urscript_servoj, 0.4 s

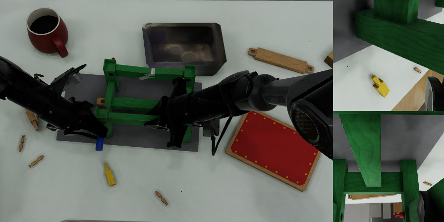R joints 30 143 -76 90 34 44, 334 60 90, 4 71 -71, -100 6 0, 14. L joints 4 138 -66 -55 58 56, 307 168 93, -19 -74 -65, -4 -65 76, 13. Camera -23 23 955, 40 1 -92, 2 -100 0
servoj([0.5288, 2.4917, -1.3346, 1.5789, 0.5997, 0.7629]) # right
rq_move(220) # right
servoj([0.0717, 2.4044, -1.1483, -0.9641, 1.0118, 0.9800]) # left
rq_move(222) # left

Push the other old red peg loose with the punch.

rq_move(255) # right
servoj([0.0752, 2.3292, -0.9358, -1.0118, 0.8790, 1.0664]) # left
rq_move(255) # left
